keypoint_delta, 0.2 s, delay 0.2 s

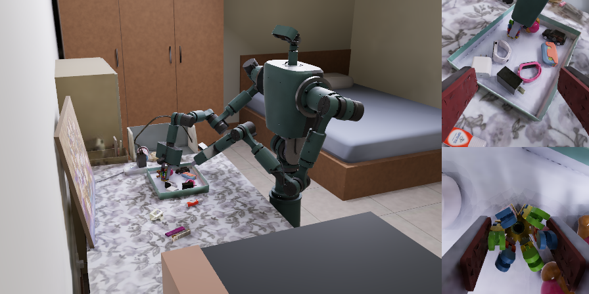R -267 833 1899, -20 97 -17, -66 0 75, 36. L -96 699 1746, -56 61 55, 63 -12 77, 55. Camera 872, 0 34 94, 100 0 0

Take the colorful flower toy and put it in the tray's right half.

R501505499515499482485500514 L500500500503500504497501497
